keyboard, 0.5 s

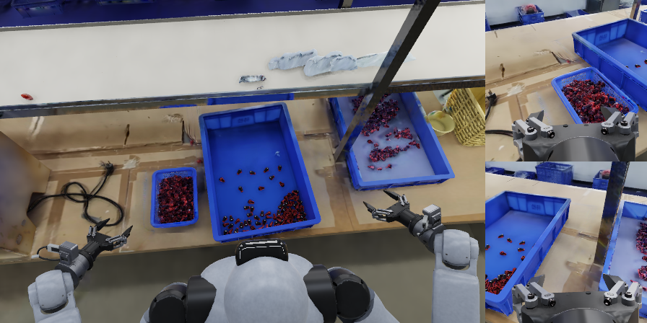R 452 990 376, -37 57 73, 89 -2 46, 90. L -442 1001 289, 25 58 77, 96 -3 -29, 90. Camera 1252, -1 88 47, 100 2 0

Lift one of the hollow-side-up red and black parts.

R> a48 f18 w19 k2 q7 l3 x16 L> d22 f4 w12 l2 x17
